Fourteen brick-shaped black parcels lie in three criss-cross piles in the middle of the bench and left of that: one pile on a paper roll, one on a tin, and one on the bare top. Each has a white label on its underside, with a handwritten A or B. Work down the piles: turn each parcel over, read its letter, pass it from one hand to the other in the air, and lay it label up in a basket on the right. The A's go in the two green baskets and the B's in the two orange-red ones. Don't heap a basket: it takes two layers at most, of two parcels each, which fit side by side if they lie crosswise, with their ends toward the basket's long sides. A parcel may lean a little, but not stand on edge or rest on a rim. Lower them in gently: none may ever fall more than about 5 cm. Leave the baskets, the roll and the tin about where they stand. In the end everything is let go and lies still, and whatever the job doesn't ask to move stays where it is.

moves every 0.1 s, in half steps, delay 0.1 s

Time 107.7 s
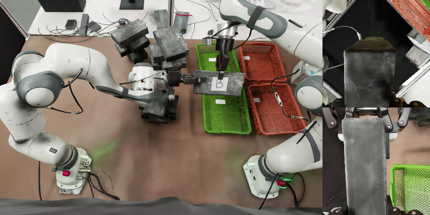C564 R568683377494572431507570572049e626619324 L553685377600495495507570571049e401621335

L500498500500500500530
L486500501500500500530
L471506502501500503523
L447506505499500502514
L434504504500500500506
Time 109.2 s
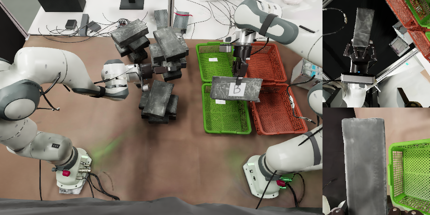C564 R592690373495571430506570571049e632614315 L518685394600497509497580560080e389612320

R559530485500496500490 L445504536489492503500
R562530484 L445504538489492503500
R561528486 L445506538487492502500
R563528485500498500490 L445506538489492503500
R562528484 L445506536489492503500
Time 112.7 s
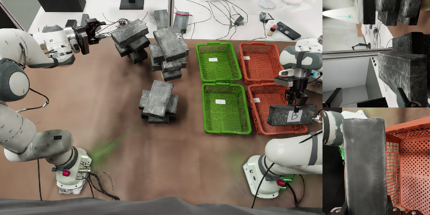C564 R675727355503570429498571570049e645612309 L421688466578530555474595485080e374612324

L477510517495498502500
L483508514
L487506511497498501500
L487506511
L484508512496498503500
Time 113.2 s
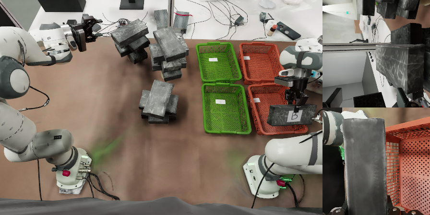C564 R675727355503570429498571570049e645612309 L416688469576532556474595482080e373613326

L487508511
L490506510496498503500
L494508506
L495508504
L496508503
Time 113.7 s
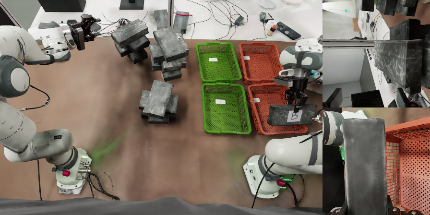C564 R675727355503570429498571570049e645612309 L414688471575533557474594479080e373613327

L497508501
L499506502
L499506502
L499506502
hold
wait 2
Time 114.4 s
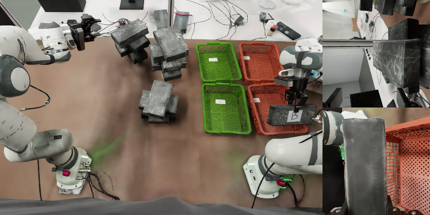C564 R675727355503570429498571570049e645612309 L414689471575534557473594479080e373613328

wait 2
R500512500 L504512500504500497500
R500526500 L509524500506500494500
R502550501 L516544500509500489500
R502562501 L521552500511500485500
R501566503 L521556500514498483500
R501562503 L520556502514498483500
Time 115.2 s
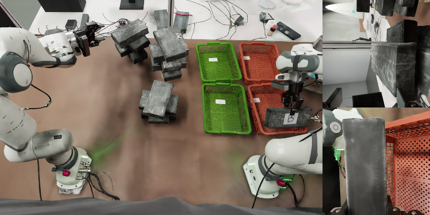C564 R675737355503570429498571570049e646614314 L418698471578525558481597485080e371616334

R503562504 L520554502513498485500
R503564502 L521554503513500485500
R503564502 L521552503513498485500
R502562501 L523554504513498485500
R503548502 L531542515511498488500
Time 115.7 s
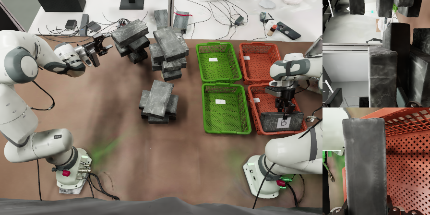C564 R675753355503570429498571570049e648618323 L423714471579507560495600495080e368624347

R503538502 L541532525508500491500
R503520502501500498516 L543514533
R503514504501500498516 L540502534
R503524499501500498534 L536498534
R502526497500498500528 L533498530
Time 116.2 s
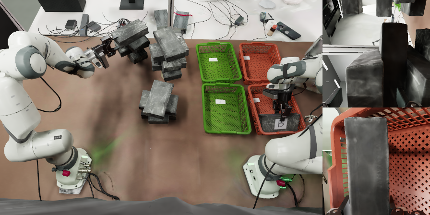C564 R675759355503570429499571570060e649620328 L434719477580500560500600500080e369632356

R502520497500498500519 L523504520
R503520499500500500515 L508502511500498500460
R502524501500500500506 L498500503502498501460
R503528504500500500505 L499498502502498501460
R503518504 L500498500500500500460
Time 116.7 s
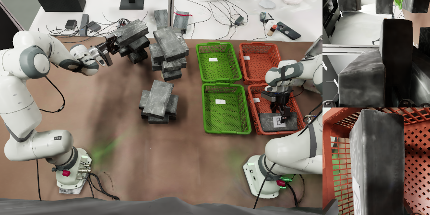C564 R675764354503570429499571570088e650622331 L438719481580500561500600500063e370634358

R503512502 L500500500500500500460
R502512501 L499508497499500502460
R502518501 L499508497499500502460
R502520501 L499508497499500502460
R502516501 L499508497
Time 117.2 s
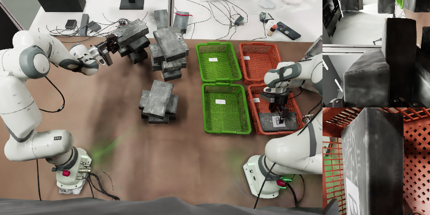C564 R675768355503570429499571570088e651624333 L438718481580499561501600500049e370633358

R502510501 L499508497
R502504501 L499508497
R502504501 L499508497
R502504501 L499508497
R502504501 L499508497
R502504501 L499508497
L498508499
L499508497
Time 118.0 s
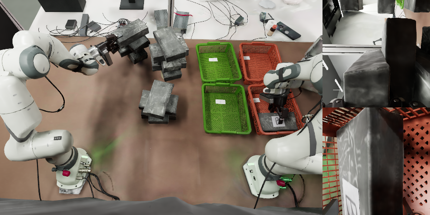C564 R675769355503570429499571570088e651625334 L438718481580499561500600500049e370633358

L499508497
R501500514 L497494496
R500498528 L496480495
R499476538 L498452495503500502490
R497454535 L504426497508500502490
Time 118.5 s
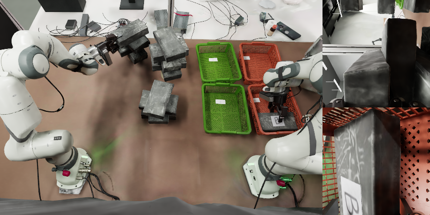C564 R676769358504571429499571571088e651625334 L437717481580501561499600500049e370632357

R497432521 L515420502511502504490
R495426509 L522428506515502506490
R496428500 L530434508518502508490
R495428502 L531434510521502507490
R491430504 L534432505523502508490
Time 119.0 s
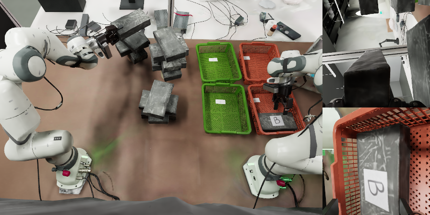C564 R676752363504570429499571570088e649621328 L442700481581498559493599513049e373626351

R488430505501498503500 L537432503523502508490
R482432508503498502500 L540438495522502510490
R476432510505500503500 L543438492524502511490
R468434512507500504500 L545442486525502509490
R464438512507498504500 L545446482523502508490
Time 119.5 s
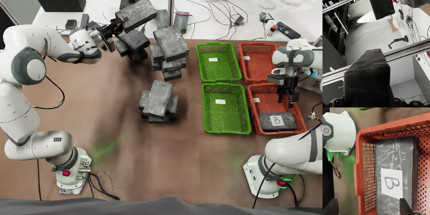C564 R672735365504573431498569573088e646615318 L453685480583494555484593534049e376623347

R449434517511496501500 L559446469528502511490
R436426524514496503500 L569440458533502514490
R437428522514496503500 L567448455530502512490
R447440516510498503500 L554458461525502509490
R457454515508498502500 L542466466521502507490
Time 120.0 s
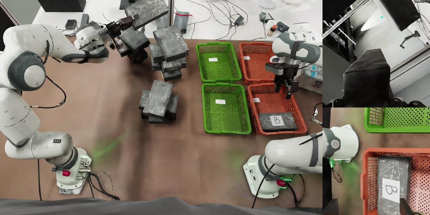C564 R659718371505580440494560580088e641611306 L469673471586491551475579556049e380620341

R454452518510498503500 L547470462523502508490
R453444515510498503500 L552470456523502508490
R454444513510498503500 L551472458521502507490
R454448516510498503500 L549474458521502507490
R454450516510498503500 L549478458523502508490
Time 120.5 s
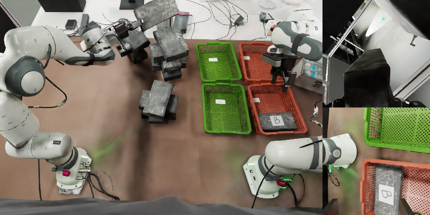C564 R649705376505585448492553585088e639610299 L483668461588489546471564571049e383617336

R454446513510498503500 L549478457523502508490
R453446515510498503500 L549480457521502507490
R453448515510498503500 L548482456520502509490
R454448516508498502500 L548486456520502509490
R454448513508496502500 L549486457521500507490
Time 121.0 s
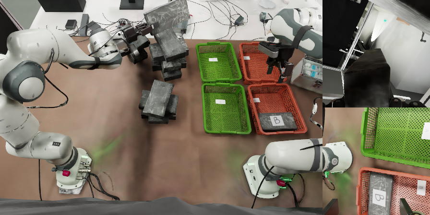C564 R637692382505590456489544589088e637609295 L496666449591489541468545583049e386616332

R453446515510496503500 L549486457521500507490
R454448513510498503500 L548490456521502507490
R455446514510498503500 L548488456523502508490
R454448516510498503500 L549492457523502508490
R454448516510498503500 L550494455521502507490
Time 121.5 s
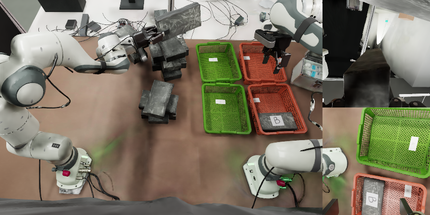C564 R626678387504594465486535593088e636609293 L509665437593490536467525591049e389615330

R454448513508496502500 L552494456521502507490
R453446515508496502500 L550496459523500508490
R452448517510498503500 L552498460520502509490
R454448516510498503500 L554500461521502507490
R457448515510496503500 L553500463523502508490
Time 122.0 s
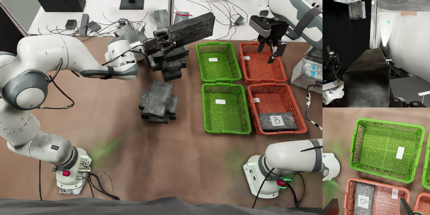C564 R615665392504597474484526595088e635609295 L523666425594492532468503595049e392616329

R454446516508496502500 L553504463523502508490
R454448516508498502500 L553504463523502508490
R454448518508498502500 L554504466523502508490
R454448516508496502500 L554508466523502508490
R455446514508496502500 L555508467523502508490
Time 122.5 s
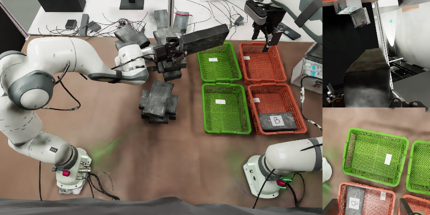C564 R603652397503599484481517597088e633610298 L537670414596495527472480594049e397618331

R457448515508498502500 L554508469525500509490
R456446517511498501500 L557512468525502509490
R456446517509496500500 L557512468525502509490
R460450514509496500500 L545508477523502508490
R466460511506498501500 L530502487518500508490
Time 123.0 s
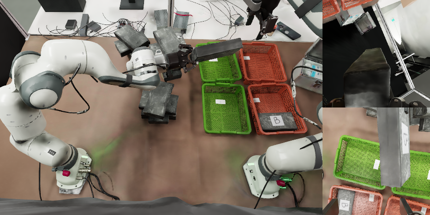C564 R592638402501600493479507597088e631611305 L550676405597499524478457588049e403621334

R473468508506498501500 L520496493515500506490
R484480500 L512494495508500502490
R487484502 L510496499509500500490
R486484504502498501500 L506494501513500501490
R484482505 L508492498512500500490
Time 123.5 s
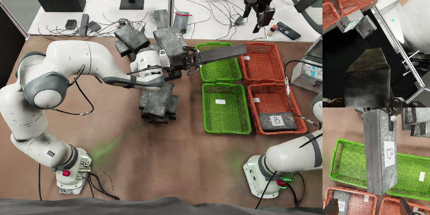C564 R587632404501600497478503597088e630613310 L554677403597502523481446582049e405623335

R488484498 L508492498510500499490
R489486499503498499500 L507492499507500499490
R488488500 L506492501507500499490
R488488500 L505490498509500500490
R488488500 L505492498509500500490
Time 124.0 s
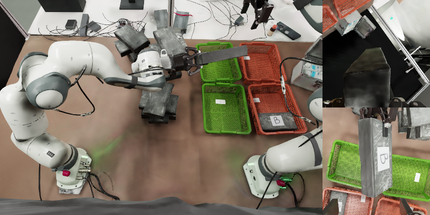C564 R585629405501600499477501597088e628614313 L556678402597502523483439578049e406623335

R493492501 L504492500537500507490
R496496495 L503492502567500512490
R498496495 L502490501583498516490
R498496495 L500488500590500519490
R498498495 L500486500578498516490
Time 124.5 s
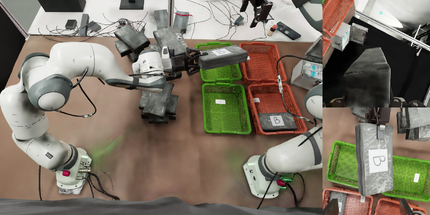C564 R584628406500600499477501597088e628615316 L556678402597502523493407536049e408624333

R498498495 L500488500562500512490
R497498496 L499490502534500505490
L499490502508500498490
L500488500
L501488498
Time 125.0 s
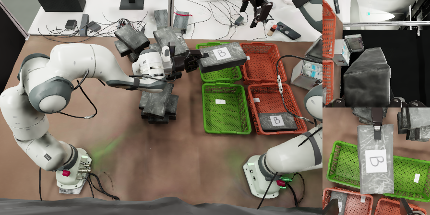C564 R583628405501600499477501597088e627615315 L556678402597501523501400500049e409623332

L500488500
L500488500
L500492500
hold
hold
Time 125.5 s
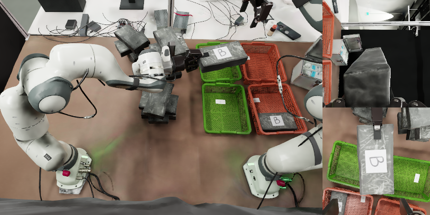C564 R583628405501600499477501597088e627615316 L556677402597500523500400500049e409623331

hold
R500514496496502500500 L502502492506502501490
R501526489489504499500 L507504483514504503490
R500548484479506497500 L513510468523508504490
R499556481473508499500 L516512463530510503490
R499562481469510499500 L518516460532510504490
R500560479471510498500 L519516462532510504490
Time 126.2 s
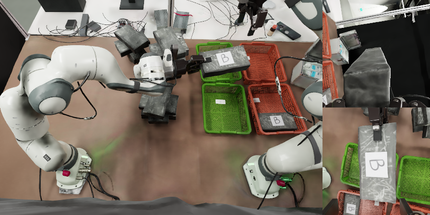C564 R584638401502598482482518597088e627616319 L559678395598499518502402481049e409623330

R498558476471508498500 L519514462532510504490
R497560477471508498500 L517514461532512504490
R501560478470510497500 L516516463532512504490
R500560479470510497500 L519514462532512504490
R498558478471510498500 L519516462532510504490
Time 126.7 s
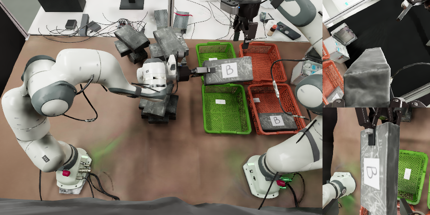C564 R584654395503590456490544589088e627619326 L563682385600499507503413452049e412624330

R497558477471510498500 L520516461531510506490
R499558477471510498500 L520514461532510504490
R499558477471510498500 L521514463532510504490
R500556472478508499500 L512510482517506503490
R497552469484506500500 L505504498
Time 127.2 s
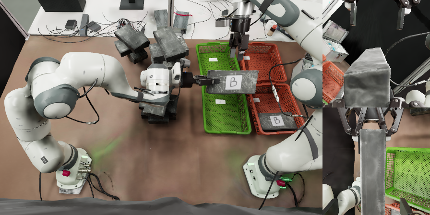C564 R584669389501575434499566575088e628622331 L568685375600501499500429429049e414625328

R497530477494502499500 L501500507
R498522478
R499522477
R501530473
R500520484
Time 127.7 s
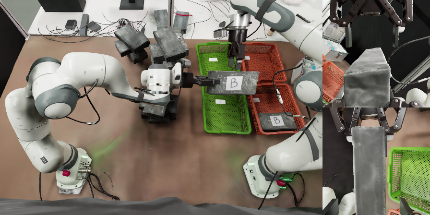C564 R584677382501572430500570572088e629620327 L568685375600502498500430429049e414625328

R499512490
R499512490
R501516487
R500514488
R500512488
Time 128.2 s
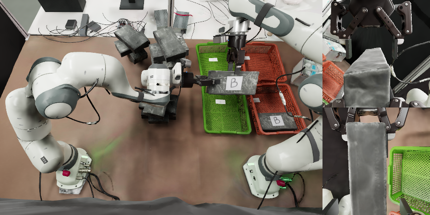C564 R584681379501572430500570572088e629618324 L568685375600502498500430429049e415625329

R499512490
R499512490
R499508493499502502460
R500504496499502502460
R498502499499502502460
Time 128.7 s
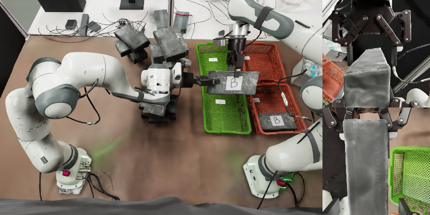C564 R584683377501571430501570571080e630617322 L568685375600502498500430429049e415625329

R497500501502500501460
R498500499502500501460
R500500500500500500460
R501502498500500500460
R500502500500500500460
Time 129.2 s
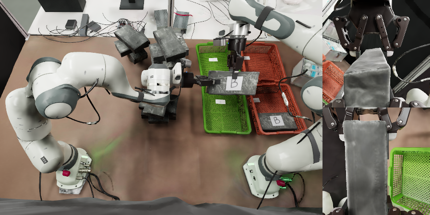C564 R584683377500572430500570572049e630617321 L568685375600502498500430429049e415625329

R500500500500500500460
hold
hold
L499500502500500500531
L497500501500500500531
L484500500500500500531
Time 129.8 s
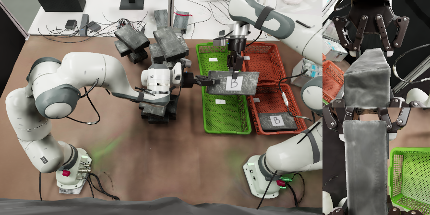C564 R584683377500572430500570572049e630617321 L568685375600502498500430429053e414625328

L470500497500500500523
L446498497500500500515
L432496503500500500506
R516500500 L429496513495500502500
R530502500 L434494520491502504500
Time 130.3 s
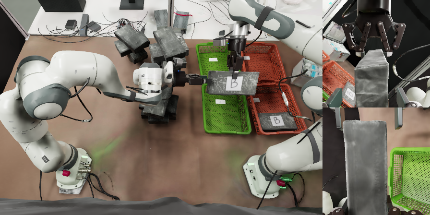C564 R584683377500572430500570572049e630617321 L557685377600502500501429429080e408620326

R553508500 L442490534490502506500
R564516501 L446488539490502506500
R569524504503498499490 L450488541487502507500
R564530508 L450490541487502507500
R561534506504498500490 L449490542487502507500
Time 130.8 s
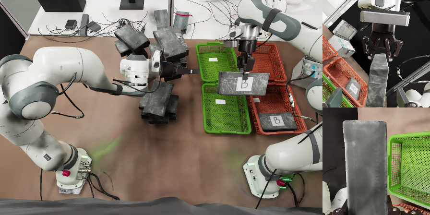C564 R599686378501572431501569572049e633615318 L543682388600507499505423437080e400616324

R561534506505500503490 L449492542487502507500
R563534506506498501490 L450492541487502507500
R563532506 L449492542487502507500
R561534506503498499490 L449492542487502507500
R561534509504500500490 L449494542487502507500
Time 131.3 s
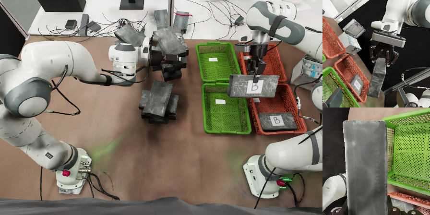C564 R615695380501574433500567574049e635614315 L529679400599513498510416447080e395615324

R564532508 L451494542487502507500
R562532507504498500490 L453494543486502508500
R562532507 L452494544486502508500
R562534507504498500490 L451494546489502508500
R562532507504498500490 L452498544487502507500
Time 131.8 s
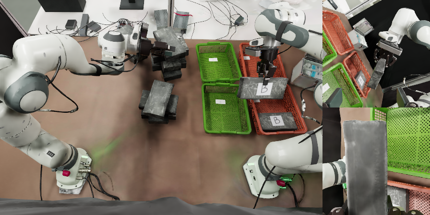C564 R631703382502576435500565576049e638614315 L516677413598519496515411457080e392614326

R561534509504498500490 L454498545487502507500
R562532507504498500490 L453498547487502507500
R561534509 L453498547487502507500
R561534509503498502490 L453498547487502507500
R561534509504498500490 L454498545486502508500
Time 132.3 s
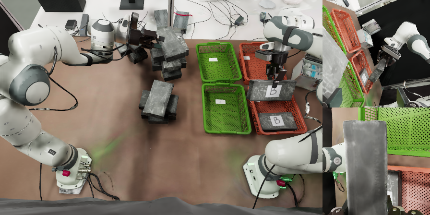C564 R647711384502579438499562579049e641614316 L503676426597523494520407468080e390616331

R564532508 L453498547486502508500
R562532507504498500490 L453498547487502507500
R563534510 L453500547487502507500
R563534510504498500490 L454500545487502507500
R561532509 L453498547487502507500
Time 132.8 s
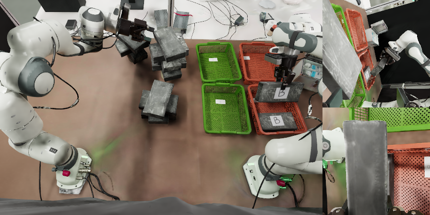C564 R664720386503581441498559581049e644616319 L490675439595528491526406479080e388619338

R561532509504496500490 L453498547487502507500
R538520505 L457500545487502507500
R512508502 L466498536490502506500
R493496501 L474500527493502505500
R496498500 L486502513
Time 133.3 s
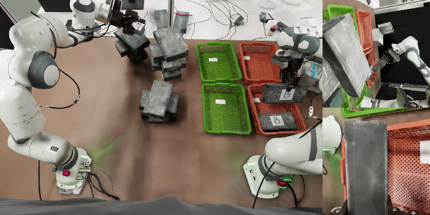C564 R673725387503582443497557582049e647617322 L478674451594532488531406489080e387624346

L490502510496502503500
L489502512495502502500
L485500515
L487502511496502503500
L492502507
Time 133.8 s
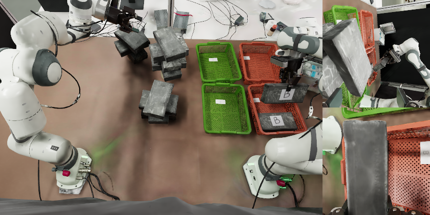C564 R673725387503582443497558582049e647617321 L474674455593533486532406492080e386627350

L494500506496500503500
L491502509
L491504509497502501500
L495502504
hold
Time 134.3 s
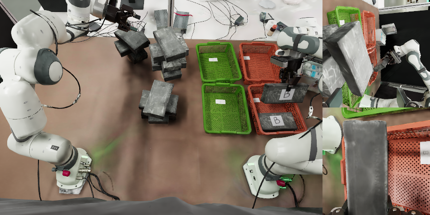C564 R673725387504582443497558582049e647617321 L472674457593534486533406495080e386628351

hold
hold
hold
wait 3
R500512500 L504512505499500497500
R500524500 L510524510499500493500
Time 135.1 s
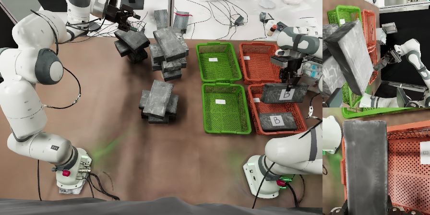C564 R673725387503582443497557582049e647617322 L472674457593534485533406495080e386629353

R502548501 L518544521499500486500
R501560503 L521554528496498482500
R502566501 L522556531497498480500
R502562501 L523552529498498478500
R503560502 L524548527497500480500
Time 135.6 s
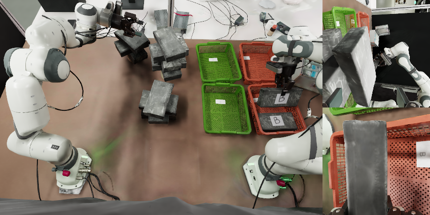C564 R673738387503582443497557582049e648619326 L476687462597521485521402497080e387638360

R503560502 L521552528497500480500
R503562502 L520552530499498481500
R503560502 L523550529499498481500
R503548502 L537542521498498483500
R503536502 L549532516499500486500
